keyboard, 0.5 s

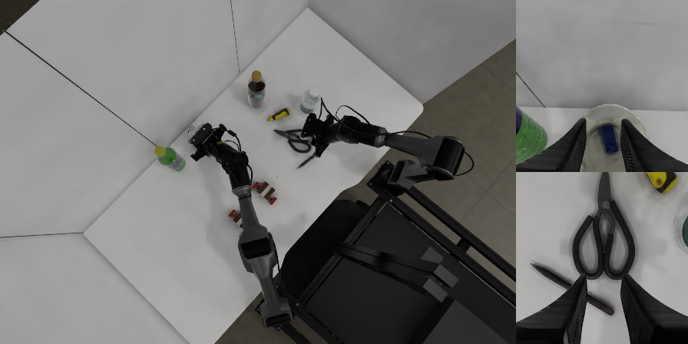R 190 1147 281, -31 95 11, 35 0 94, 29. L -202 1111 285, -61 60 51, 66 3 75, 31. Camera 1233, 0 99 14, 100 0 0

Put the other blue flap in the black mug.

R> x1 L> d25 s32 k9 e18 j2 x1
